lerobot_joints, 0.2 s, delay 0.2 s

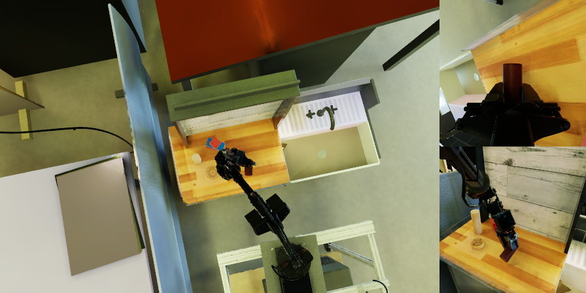R joints 26 39 0 -25 74 57, 328 83 57, -13 -56 -82, 27 78 -57, 27. Camera 230 201 1220, 15 -3 -99, -16 -99 0
{"j1.pos": 26.4, "j2.pos": 39.0, "j3.pos": -0.4, "j4.pos": -25.5, "j5.pos": 74.5, "j6.pos": 56.8, "grip.pos": 49}

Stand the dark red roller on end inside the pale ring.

{"j1.pos": 47.5, "j2.pos": 33.8, "j3.pos": 15.3, "j4.pos": -58.7, "j5.pos": 70.3, "j6.pos": 105.3, "grip.pos": 27}
